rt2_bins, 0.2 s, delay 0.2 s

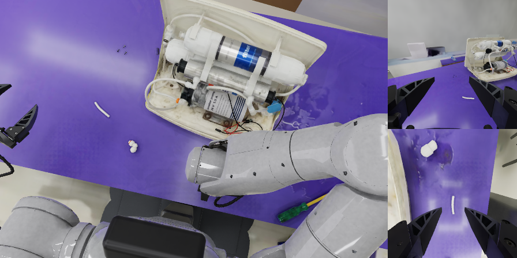R 190 -59 48, 0 0 -100, -100 2 0, 51. L 254 405 226, 88 -39 -28, -41 -91 -3, 90. Camera 150 -32 945, 16 4 -99, 21 -98 0

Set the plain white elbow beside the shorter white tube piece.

0 128 126 128 132 133 110 110 128 128 128 128 128 128 0
